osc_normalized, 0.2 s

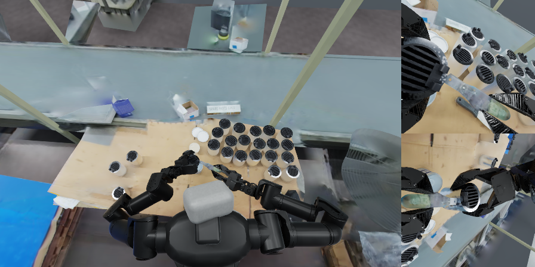R 335 -58 218, 58 72 -37, 80 -41 44, 24. L 405 48 191, 50 -54 -68, -85 -17 -49, 80. Camera 29 7 1345, 43 0 -90, -3 -100 -2

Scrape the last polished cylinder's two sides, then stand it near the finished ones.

[0.039, 0.002, -0.065, 0.000, 0.000, 0.000, 1.00, 0.001, 0.002, -0.002, 0.000, 0.000, 0.000, 0.17]
